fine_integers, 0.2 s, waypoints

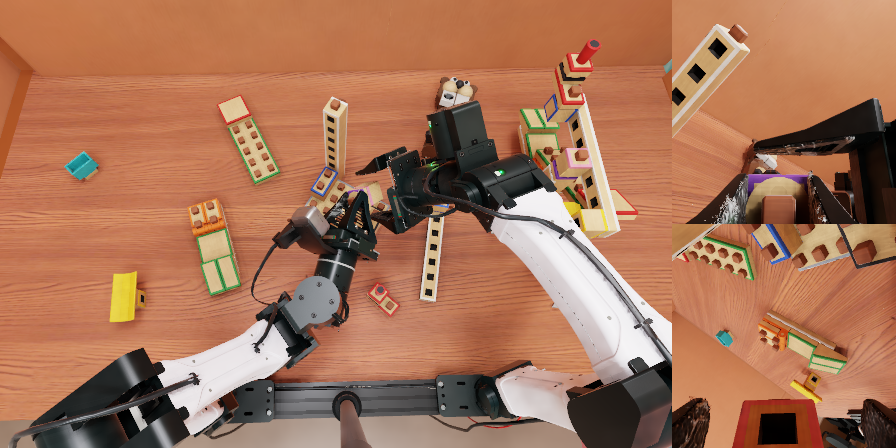R 321 -29 215, 22 69 -69, -80 -28 -53, 69. L 300 0 239, 95 -29 7, -25 -67 70, 30. Camera 60 34 796, 34 -1 -94, -3 -100 0
32071,-2852,21473,-20287,11803,2142,6867,29985,-41,23942,16961,4210,16070,3034

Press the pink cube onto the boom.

32252,-2821,21798,-20243,11711,2028,6922,29973,-31,23931,16960,4191,16074,0
